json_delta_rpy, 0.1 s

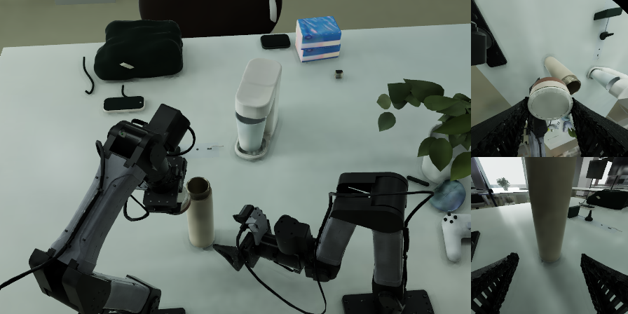R 180 71 79, 54 81 -21, 83 -55 -1, 94. L 152 180 269, 26 -19 -95, 94 -17 29, 64. Camera -509 113 1123, 66 -6 -75, -8 -100 0

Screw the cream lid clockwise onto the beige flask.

{"right": {"position": {"x": 0.0, "y": -0.4, "z": -0.7}, "rotation": {"roll": 0.0, "pitch": 0.2, "yaw": 0.0}}, "left": {"grip": 0.61}}
